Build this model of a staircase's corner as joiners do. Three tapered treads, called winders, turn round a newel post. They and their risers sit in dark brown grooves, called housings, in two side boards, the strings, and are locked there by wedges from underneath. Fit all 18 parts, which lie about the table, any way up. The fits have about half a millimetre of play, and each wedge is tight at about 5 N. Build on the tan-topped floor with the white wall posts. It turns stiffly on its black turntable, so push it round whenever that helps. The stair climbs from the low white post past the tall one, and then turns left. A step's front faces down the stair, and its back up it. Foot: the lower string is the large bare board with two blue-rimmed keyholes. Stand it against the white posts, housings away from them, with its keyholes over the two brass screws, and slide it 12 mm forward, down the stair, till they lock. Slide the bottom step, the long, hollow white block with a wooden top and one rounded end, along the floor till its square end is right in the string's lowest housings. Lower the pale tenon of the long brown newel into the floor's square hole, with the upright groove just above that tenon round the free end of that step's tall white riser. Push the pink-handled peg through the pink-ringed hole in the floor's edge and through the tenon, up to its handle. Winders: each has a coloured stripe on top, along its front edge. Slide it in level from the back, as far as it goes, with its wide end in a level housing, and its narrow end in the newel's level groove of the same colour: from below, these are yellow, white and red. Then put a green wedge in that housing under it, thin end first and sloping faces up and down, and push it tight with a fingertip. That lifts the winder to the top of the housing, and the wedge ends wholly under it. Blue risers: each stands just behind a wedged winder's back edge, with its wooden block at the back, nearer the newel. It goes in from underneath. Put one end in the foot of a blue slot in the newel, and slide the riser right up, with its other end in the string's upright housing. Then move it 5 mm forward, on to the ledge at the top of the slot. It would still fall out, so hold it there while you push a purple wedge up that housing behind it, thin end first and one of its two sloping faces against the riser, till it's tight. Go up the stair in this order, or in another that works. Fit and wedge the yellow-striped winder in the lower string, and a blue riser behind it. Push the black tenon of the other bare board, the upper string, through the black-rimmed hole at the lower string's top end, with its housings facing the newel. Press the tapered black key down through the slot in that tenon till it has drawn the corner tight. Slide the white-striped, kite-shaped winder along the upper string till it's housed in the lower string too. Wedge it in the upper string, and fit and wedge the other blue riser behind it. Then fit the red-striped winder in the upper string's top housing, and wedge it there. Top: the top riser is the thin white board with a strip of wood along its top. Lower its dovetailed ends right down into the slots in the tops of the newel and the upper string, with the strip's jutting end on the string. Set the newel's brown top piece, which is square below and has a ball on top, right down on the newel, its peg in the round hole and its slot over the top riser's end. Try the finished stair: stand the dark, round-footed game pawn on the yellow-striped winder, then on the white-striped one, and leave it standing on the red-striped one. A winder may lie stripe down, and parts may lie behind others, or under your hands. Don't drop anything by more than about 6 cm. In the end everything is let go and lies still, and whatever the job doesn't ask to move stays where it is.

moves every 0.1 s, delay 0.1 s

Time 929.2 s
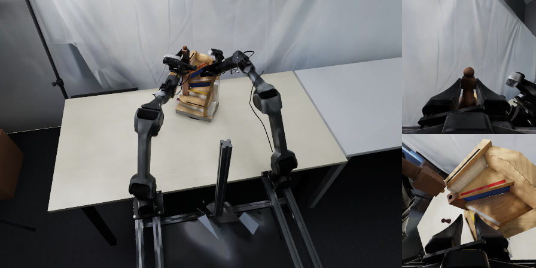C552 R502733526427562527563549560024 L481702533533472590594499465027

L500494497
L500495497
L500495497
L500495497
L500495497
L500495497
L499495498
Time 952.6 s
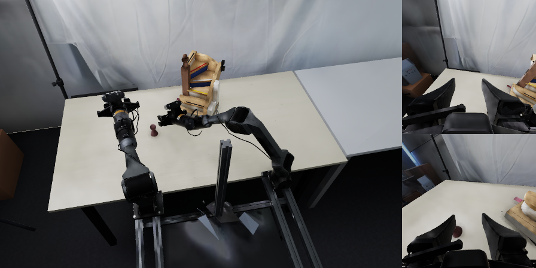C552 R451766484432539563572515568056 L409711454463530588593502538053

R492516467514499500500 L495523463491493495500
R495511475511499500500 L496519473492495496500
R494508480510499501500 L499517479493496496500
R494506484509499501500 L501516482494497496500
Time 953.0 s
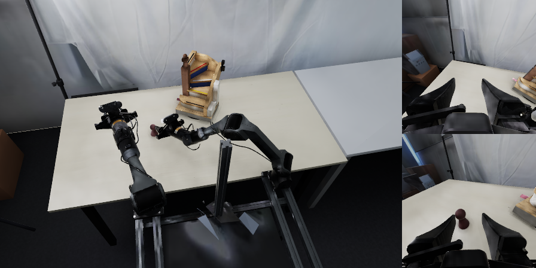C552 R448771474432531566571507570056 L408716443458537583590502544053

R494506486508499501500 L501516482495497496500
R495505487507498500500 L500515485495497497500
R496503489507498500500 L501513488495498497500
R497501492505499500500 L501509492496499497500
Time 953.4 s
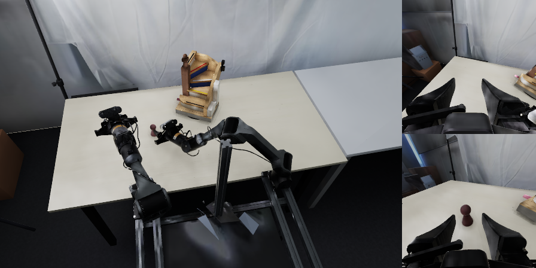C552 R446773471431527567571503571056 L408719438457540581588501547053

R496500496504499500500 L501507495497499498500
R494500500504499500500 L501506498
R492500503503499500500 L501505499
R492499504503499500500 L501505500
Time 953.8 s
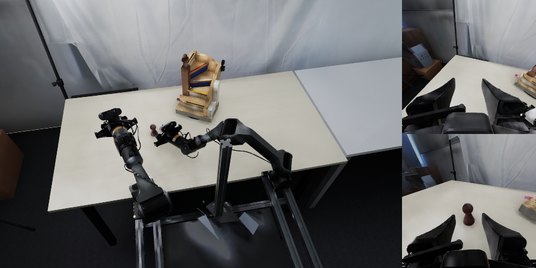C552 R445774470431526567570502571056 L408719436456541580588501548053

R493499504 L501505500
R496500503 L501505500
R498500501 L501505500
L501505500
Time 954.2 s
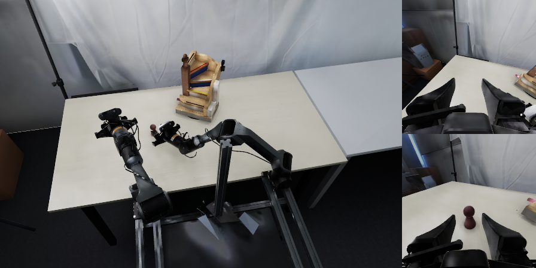C552 R443774471430524568570501572056 L408719436456541580588501548053

L501505500
L501505500
L501504500
L501504500
L501504500
L501503500
L500503501
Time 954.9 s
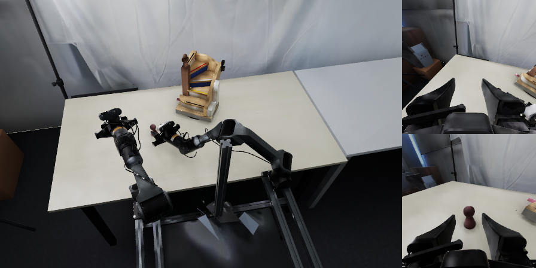C552 R443774471430524568570500572056 L408719436456541580588501548053

L500503501
L500503500
L500503500
L500503501
L501503501
L501503500
L500503500
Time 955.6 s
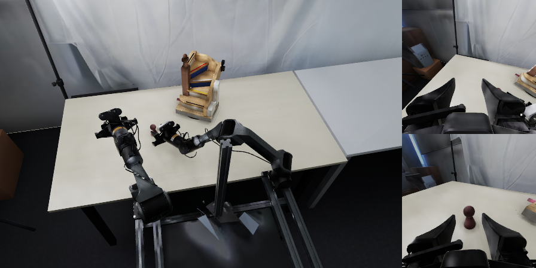C552 R443774471430524567570500572056 L408719436456541580588501548053

L500503500
L500503500
L501503501
L500503501
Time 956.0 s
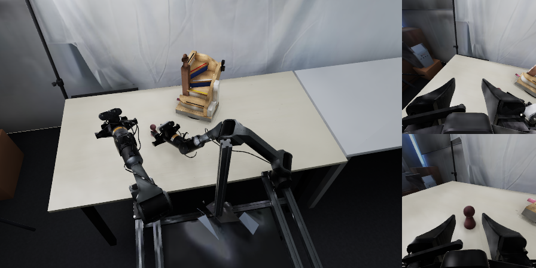C552 R443774471430524567569500572056 L408719436456541580588501548053

L500503500
L500503500
L500503500
L500503500
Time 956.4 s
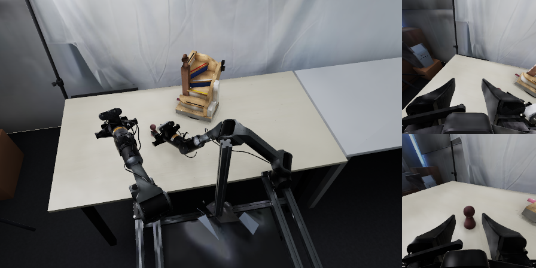C552 R443774471430524567569500572056 L408719436456541580588501548053

L500503501
L500503501
L500502501
L500502500
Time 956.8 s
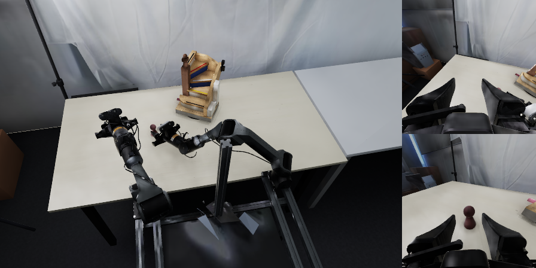C552 R443774471430524567569500572056 L408720436456542580588501548053

L500502500
L500502500
L500502500
L500502501
L500502501
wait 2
L500502501
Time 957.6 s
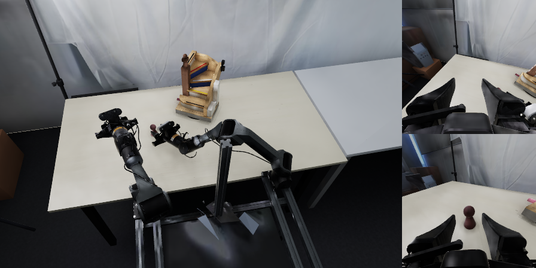C552 R443774471430524567569500572056 L408720436456542580588501548053

R495501504
R491502508
R493502507
R493505507
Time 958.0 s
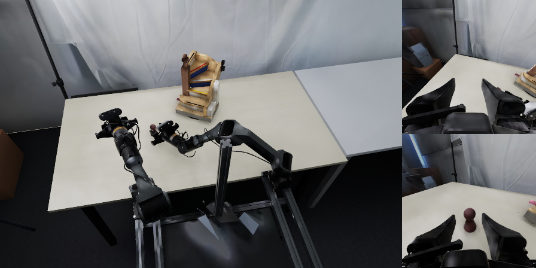C552 R441774473430523568569499572056 L408720436456542579588501548053

R494505507
R493506507
R494505507
R496505506
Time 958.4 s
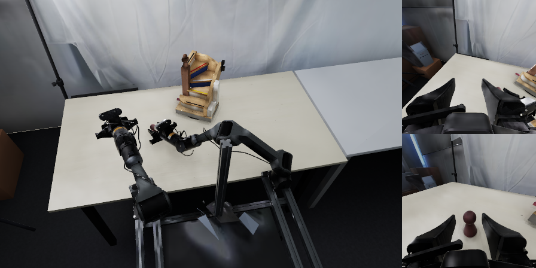C552 R439774475430523567569499572056 L408720436456543579588501548053

R496504505
R496504505
R495504505
R497504503
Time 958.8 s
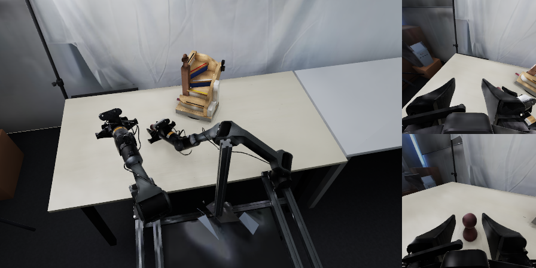C552 R437775477430523567569499572056 L408720436456543579588501548053

R499503501
R501503500
R501502500
R501502500
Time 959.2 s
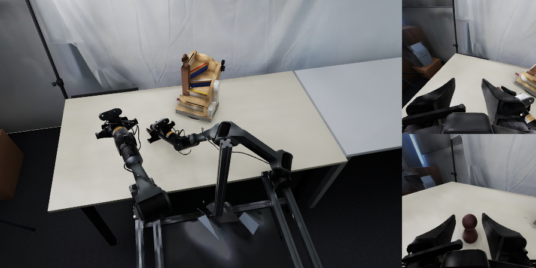C552 R436776478430523567569499572056 L408720436456543579588501548053

R501502500
R501502500
R501502500
R501502500
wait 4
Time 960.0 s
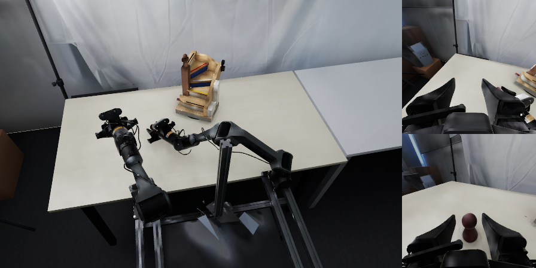C552 R437776478430524567569500572056 L408720436456543579588501548053

hold
R501499500500500501483
R501500501500500501483
R501500501500500500470
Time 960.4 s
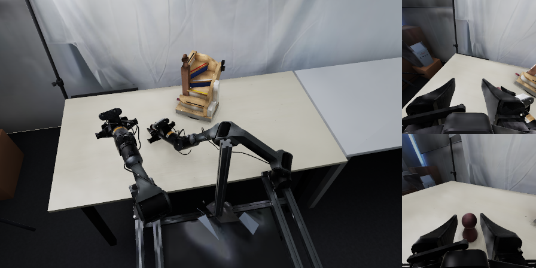C552 R437776478430524567569500572044 L408720436456543579588501548053

R501499501500500500478
R500500500501499500488
R500499500501499500488
R500499499501499500488
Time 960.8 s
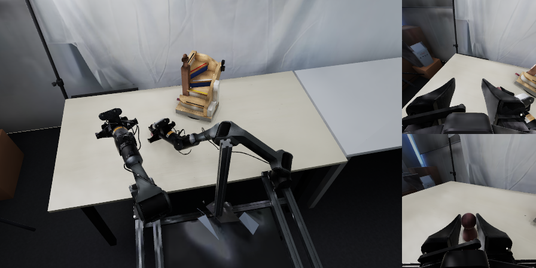C552 R437776478430524567570501572030 L408720436456543579588501548053

R501488500501500499490
R502476501
R511465514502505500490
R520457526502509501490
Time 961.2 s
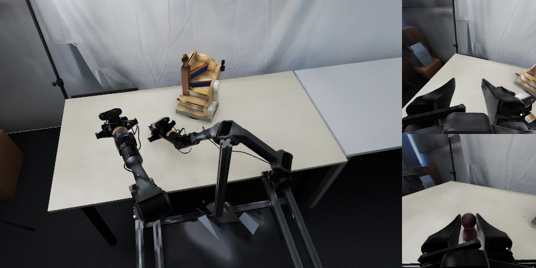C552 R438772479431525568570500571030 L408720436456543579588501548053

R527462533502511501490
R530469533502511501490
R529475530502510500490
R520483520502507500490
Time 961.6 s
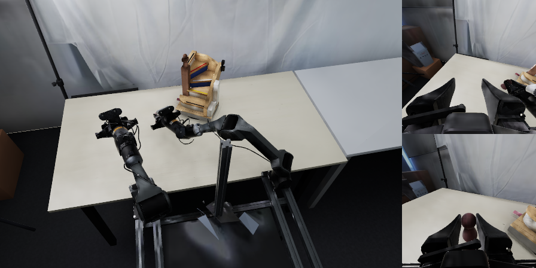C552 R445762489438524575577501563030 L408720436456543579588501548053

R521481519502507500490
R524479521502508501490
R530475525503510501490
R523479520503508501490
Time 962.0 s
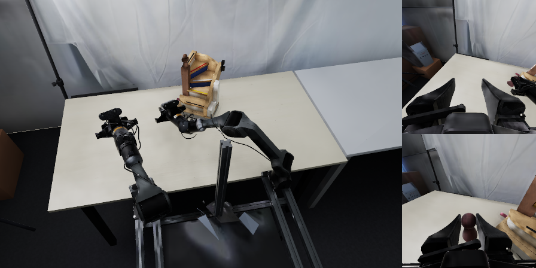C552 R453756496446524581583501556030 L408720436456543579588501548053

R525480520502508500490
R527479520502508500490
R533477523502510500490
R525481517502508500490
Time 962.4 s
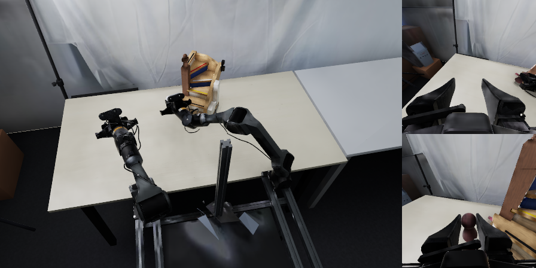C552 R462751503453523585588501548030 L408720436456543579588501548053

R527481516502508500490
R530481516501509499490
R535479519501510499490
R527483516502508500490
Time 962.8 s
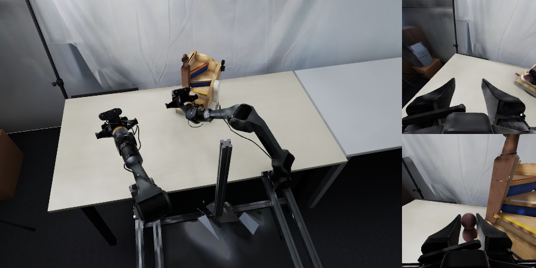C552 R471746509461523589592501540030 L408720436456543579588501548053

R529483515502508500490
R532483514501509499490
R538481516500510499490
R529483512501508499490
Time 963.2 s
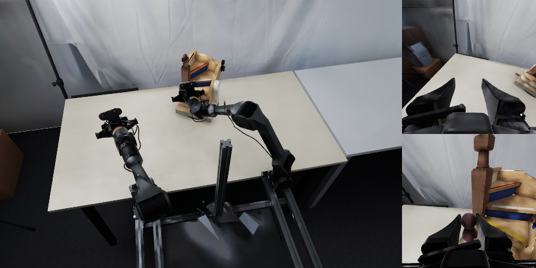C552 R479742513468524592594501533030 L408720436456543579588501548053

R530484512501508499490
R532486512500508499490
R535486512500508499490
R529488510501507499490
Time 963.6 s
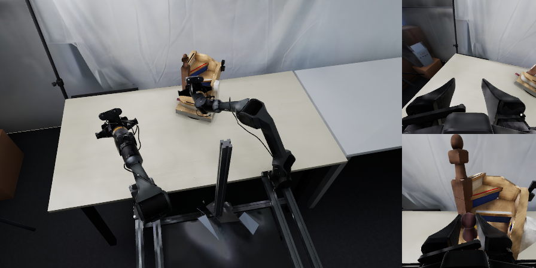C552 R490737518477525594597501523030 L408720436456543579588501548053

R523493510501505499490
R519497510501503499490
R517499510
R514499509501502499490
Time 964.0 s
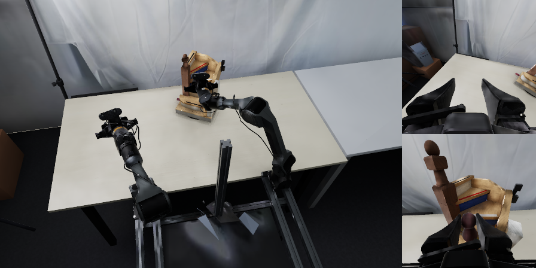C552 R498737522483525595598501518030 L408720436456543579588501548053

R509497507
R504497503
R503499503
R502502502
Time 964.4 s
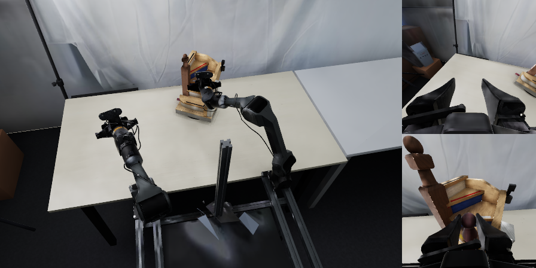C552 R500737524484525595599500516030 L408720436456543579588501548053

R502503503
R501505503
R500505502
R499505501
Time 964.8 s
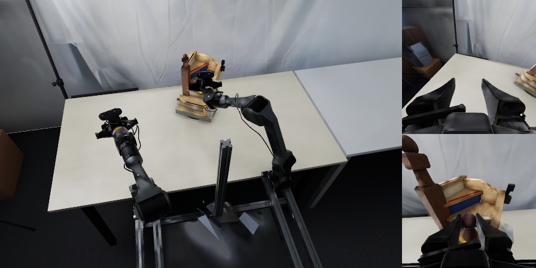C552 R501738525484524596599501516030 L408720436456543579588501548053

R499504501
R499503500
R499503500
R498503500
R498502500
R499502500
R498502500
R498502500
R498502500
R499502500
R498502500
R499502500
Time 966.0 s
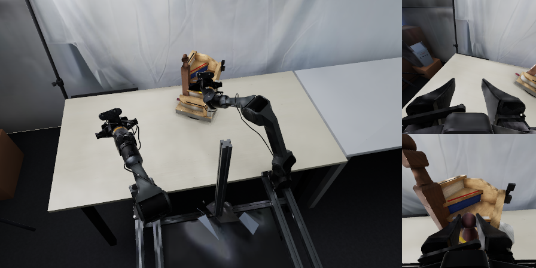C552 R501738525484524596599501517030 L408720436456543579588501548053

R499502500
R499502500
R499502500
R499502500
R499502500
R499502500
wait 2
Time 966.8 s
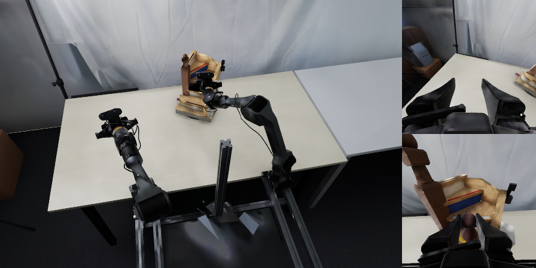C552 R501739525483524596598500517030 L408720436456543579588501548053

hold
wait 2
R500504499
R501507499
R501506499
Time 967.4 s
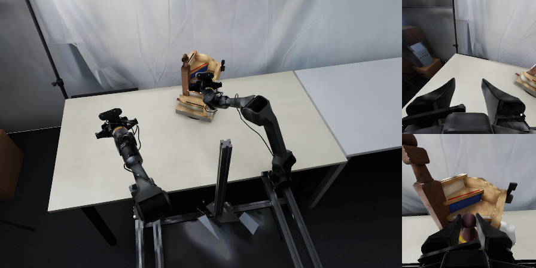C552 R501740525483524595598500518030 L408720436456543579588501548053

R500506499
R501505499
R501505499
R501504499
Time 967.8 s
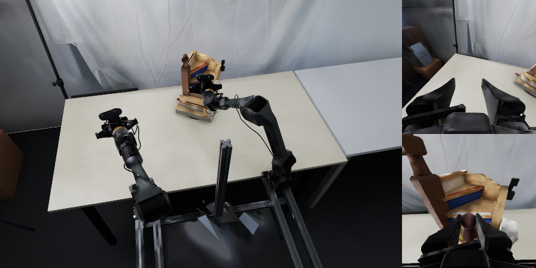C552 R501742525482525595598500518030 L408720436456543579588501548053

R501503500
R501504500
R500505499
R501505499
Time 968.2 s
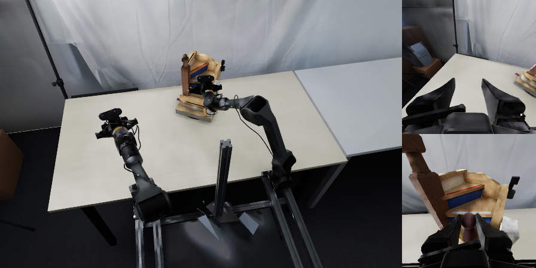C552 R501743525482524595598501518030 L408720436456543579588501548053

R501505499
R501505499
R501505499
R501505499
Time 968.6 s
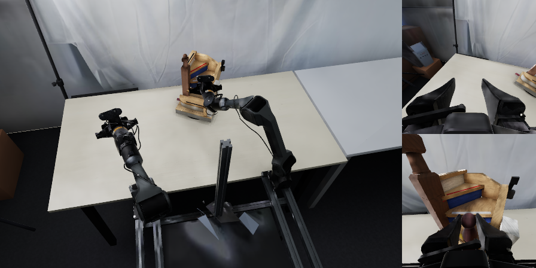C552 R501743525482524596598501518030 L408720436456543579588501548053

R501505499
R500505499
R501505499
R501505499
R501505499
R501505499
R501505499
R500505499
R500504499
R500504499
R500504500
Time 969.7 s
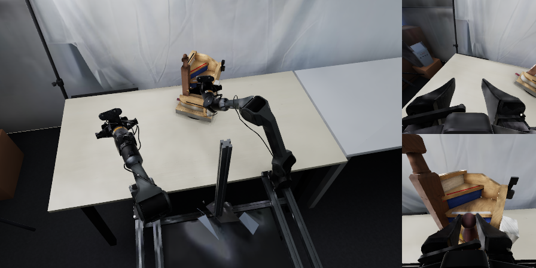C552 R501743525483523596598500517030 L408720436456543579588501548053

R500504500
R500504499
R500504499
R500504499
R500504500
R500504500
R500504499
R500504499
R500504500
R500501500
R499498500500500501490
R499498500500500500515
R499498499500500501515
R499498499500500500510
R499496500
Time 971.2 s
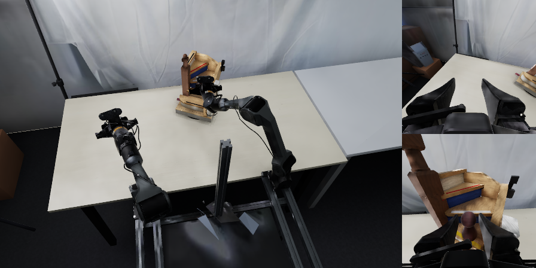C552 R501744525483524596598500517043 L408720436456543579588501548053

R499494500
R499494500
R499494500
R499494500
R499494500
R499494500
R499494500
R499495500
R499495500
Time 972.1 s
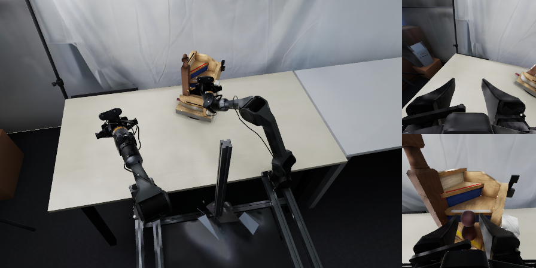C552 R502744525483524596598499517044 L408720436456543579588501548053

R499495500
R499495500
R499495500
R499496500
R499496500
R500496500
R500496501
R500496500
R500496500
R500496501
R500496501
R500496500
R500496500
R500496501
R500496501
R500496500
R500496500
R500496501
R500496501
R500496500
R500496500
R500496500
R500496500
R500496500
R500497501
R500498501
hold
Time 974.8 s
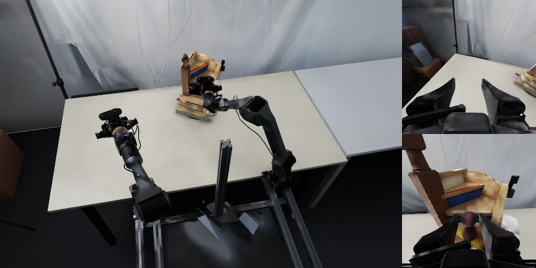C552 R501743524483524596598500518044 L408720436456543579588501548053

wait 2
R501499500500500501493
R501499500500500501493
R501499501500500501477
R501500501500500500480
